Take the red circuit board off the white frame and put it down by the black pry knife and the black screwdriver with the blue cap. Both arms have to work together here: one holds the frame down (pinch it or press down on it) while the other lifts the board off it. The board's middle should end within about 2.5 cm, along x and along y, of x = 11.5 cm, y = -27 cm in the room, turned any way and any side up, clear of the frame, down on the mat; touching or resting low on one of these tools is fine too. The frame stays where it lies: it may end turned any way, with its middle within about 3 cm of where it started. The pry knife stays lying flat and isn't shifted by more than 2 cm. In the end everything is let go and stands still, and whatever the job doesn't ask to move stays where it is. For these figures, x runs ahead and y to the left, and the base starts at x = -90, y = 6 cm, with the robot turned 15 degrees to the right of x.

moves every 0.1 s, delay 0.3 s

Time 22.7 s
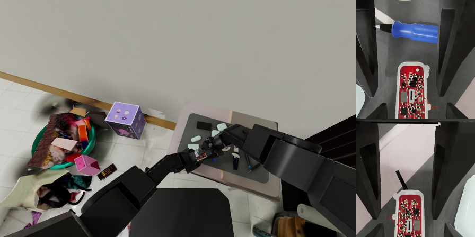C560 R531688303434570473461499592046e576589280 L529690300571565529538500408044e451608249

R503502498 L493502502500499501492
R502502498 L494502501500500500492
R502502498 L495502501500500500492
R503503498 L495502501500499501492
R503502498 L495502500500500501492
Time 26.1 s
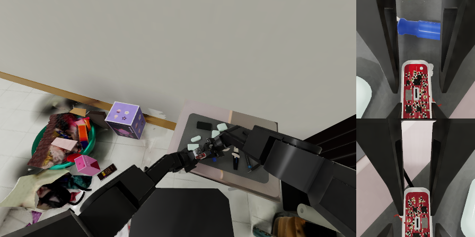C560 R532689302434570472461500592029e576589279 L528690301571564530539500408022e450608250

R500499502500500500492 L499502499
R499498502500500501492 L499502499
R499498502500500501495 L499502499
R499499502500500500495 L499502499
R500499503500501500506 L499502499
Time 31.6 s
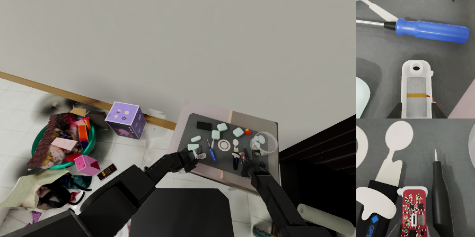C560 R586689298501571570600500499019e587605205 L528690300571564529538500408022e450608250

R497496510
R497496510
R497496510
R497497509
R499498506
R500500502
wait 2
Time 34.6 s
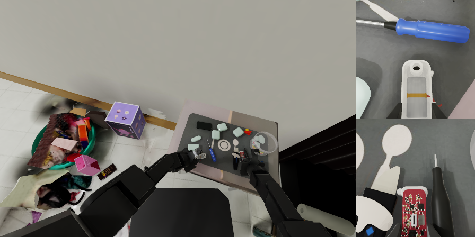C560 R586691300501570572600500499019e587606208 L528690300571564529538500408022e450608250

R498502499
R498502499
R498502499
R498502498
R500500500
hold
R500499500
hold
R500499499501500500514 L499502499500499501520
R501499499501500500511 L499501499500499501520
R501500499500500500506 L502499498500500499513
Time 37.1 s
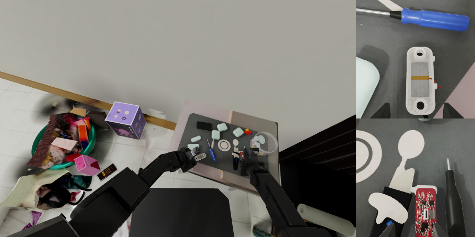C560 R583684298499571570600500501029e587604201 L523686299567569528538500408041e443608245

R508481488 L496475497502499496500
R508486491 L499480497502499497500
R508492496 L503486497501500497500
R508496497 L505490497501500496500
R508498497 L505493499501499497500
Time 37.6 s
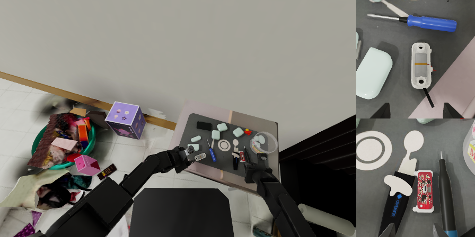C560 R583675290499570571600501501029e587600190 L516676297568567529539501408041e434608237

R508498497 L504494498
R508498497 L504494498
R508498497 L504494498
R508498497 L504494498
R506499498 L504494498
R503500499 L504494498
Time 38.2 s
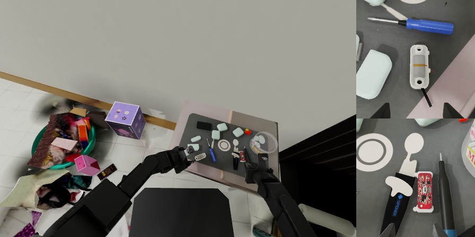C560 R583674290499570572600501501029e587600189 L516675297569566529538501408041e433608236

L504496499
L503497500
L502498500
L503498500
L502498500
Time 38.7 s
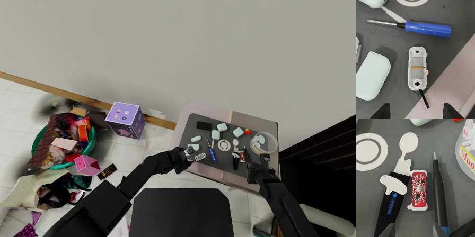C560 R584674289500570571600500501029e588600189 L517674296569566530539501408041e433608235

L502498500
L502498500
L502499500
L502499500
L502499499
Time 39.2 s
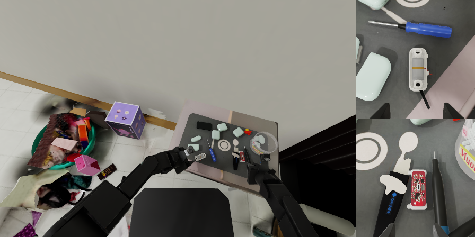C560 R585674289500570571600500500029e588599189 L517674296570565530539501408041e433608235

L502499499
L502499499
hold
hold
hold
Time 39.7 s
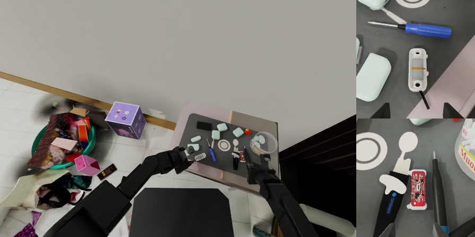C560 R585674289500570571600500500029e588599189 L517674296570565530539501408041e433608235

done
